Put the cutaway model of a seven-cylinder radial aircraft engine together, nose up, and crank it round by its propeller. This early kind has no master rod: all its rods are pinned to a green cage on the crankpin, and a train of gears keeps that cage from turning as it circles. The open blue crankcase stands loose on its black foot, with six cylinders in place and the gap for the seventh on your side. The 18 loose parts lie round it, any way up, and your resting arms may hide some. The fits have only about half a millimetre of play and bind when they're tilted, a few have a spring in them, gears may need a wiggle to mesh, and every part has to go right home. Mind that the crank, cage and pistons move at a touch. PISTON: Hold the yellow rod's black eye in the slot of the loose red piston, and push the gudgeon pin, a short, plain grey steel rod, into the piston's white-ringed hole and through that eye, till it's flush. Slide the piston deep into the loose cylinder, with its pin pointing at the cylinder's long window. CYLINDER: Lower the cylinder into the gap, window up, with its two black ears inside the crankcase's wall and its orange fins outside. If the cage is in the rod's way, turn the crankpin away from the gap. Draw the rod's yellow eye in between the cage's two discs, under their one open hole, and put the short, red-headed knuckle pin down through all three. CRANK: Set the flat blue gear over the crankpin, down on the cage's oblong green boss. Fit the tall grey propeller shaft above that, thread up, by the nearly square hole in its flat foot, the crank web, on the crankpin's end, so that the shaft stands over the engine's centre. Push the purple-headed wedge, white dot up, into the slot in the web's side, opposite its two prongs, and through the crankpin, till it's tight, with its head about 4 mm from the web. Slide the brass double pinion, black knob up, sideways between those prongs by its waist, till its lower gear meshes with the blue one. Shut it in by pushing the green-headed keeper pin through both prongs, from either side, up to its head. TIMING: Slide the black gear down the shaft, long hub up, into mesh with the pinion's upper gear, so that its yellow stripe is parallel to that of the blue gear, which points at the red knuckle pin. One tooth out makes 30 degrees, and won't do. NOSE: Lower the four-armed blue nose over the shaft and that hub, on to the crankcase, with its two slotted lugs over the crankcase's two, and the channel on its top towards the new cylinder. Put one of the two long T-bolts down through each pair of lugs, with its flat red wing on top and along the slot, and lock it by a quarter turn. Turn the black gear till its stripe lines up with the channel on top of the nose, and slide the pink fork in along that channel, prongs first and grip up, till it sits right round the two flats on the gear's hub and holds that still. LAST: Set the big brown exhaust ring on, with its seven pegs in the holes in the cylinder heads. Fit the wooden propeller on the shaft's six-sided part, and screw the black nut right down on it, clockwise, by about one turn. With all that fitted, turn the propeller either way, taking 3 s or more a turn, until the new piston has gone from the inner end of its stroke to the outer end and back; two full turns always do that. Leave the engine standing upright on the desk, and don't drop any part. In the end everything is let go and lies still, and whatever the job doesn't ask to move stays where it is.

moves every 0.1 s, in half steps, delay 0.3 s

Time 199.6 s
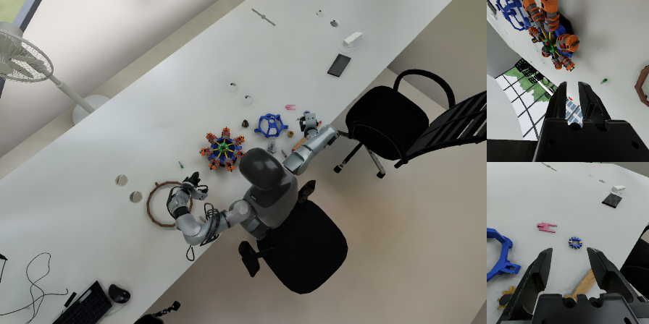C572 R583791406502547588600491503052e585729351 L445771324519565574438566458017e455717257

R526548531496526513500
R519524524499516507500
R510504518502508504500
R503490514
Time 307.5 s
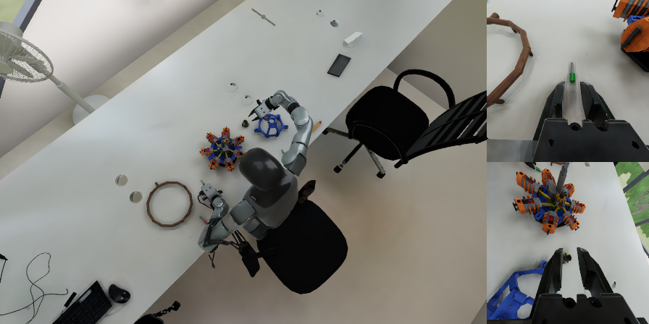C572 R508771394428564475442462572020e562730367 L451805316450558564579501561023e463751250

L490504510
L493506507
L494508506
L494508506
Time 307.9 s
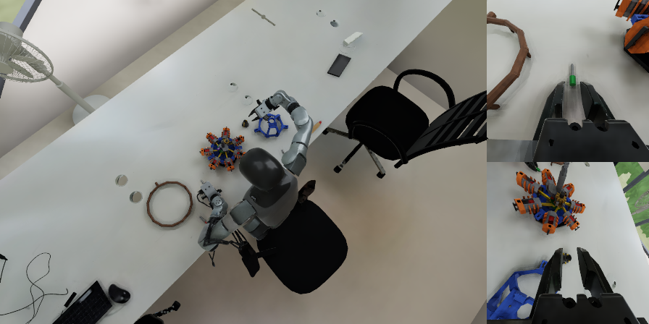C572 R508771394428564475442462572020e562730367 L450806317450558564579501561023e463753251

L497508503
L500500500500500500500
L500500500
hold
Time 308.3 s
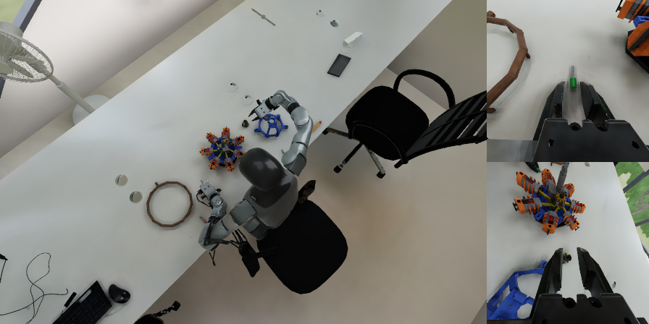C572 R508771394428564475442462572020e562730367 L449807318449557565578499562023e463753252

hold
L500500500500500500486
L500498500500500500486
L501498501500500500483
L501498501500500500490
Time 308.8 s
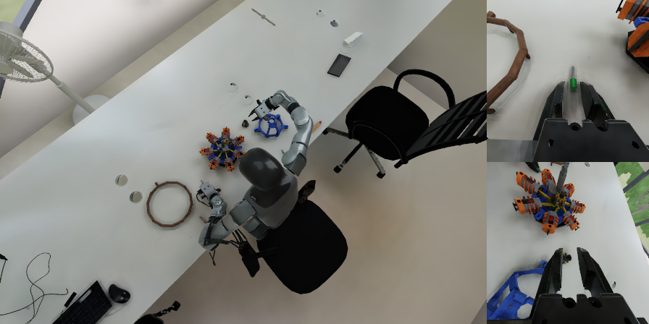C572 R508771394428564475442462572020e562730367 L449807318449557565578500562017e463753252

L499498501500500500492
L499498501500500500492
L499498501500500500492
hold
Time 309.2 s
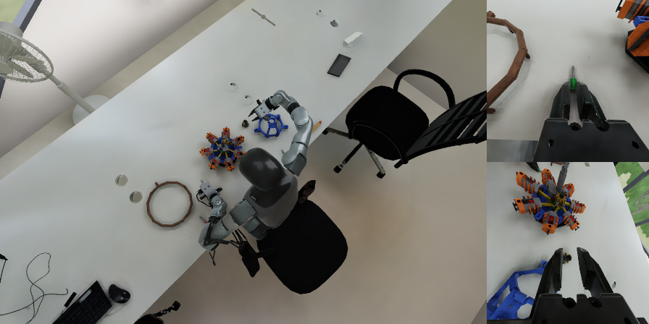C572 R508771394428564475442462572020e562730367 L449807318449557565579500562009e463753252

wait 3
R484500485493498499500 L499474501
R465498470486496498500 L500448503
R449496455479494496500 L510432510504498496492
R444496452476494496500 L523430519508498491492
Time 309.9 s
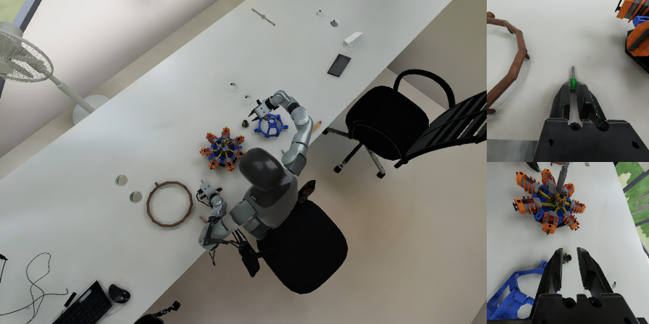C572 R508771393428564474441463572020e561730367 L449806318450557565579500561009e462752251

R433496439470492496500 L530432526511496488492
R425496434467490494500 L529432528511496488492
R422494428466488495500 L530434529510496487492
R423494430467488494500 L530436526510496487492
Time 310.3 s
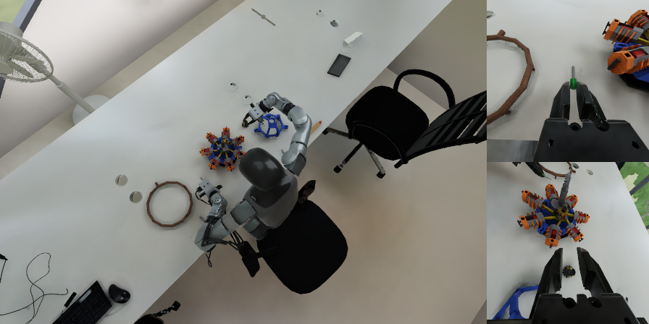C572 R498770385431562463438474574020e558730368 L451794321450556566578496562009e460747251

R438494443472492495500 L538438533512496484492
R448492453477494495500 L543440539515496484492
R452492460479494496507 L561446561525494477492e510570554
R451490462480494498507e457520495 L575452575529492472492e527598579
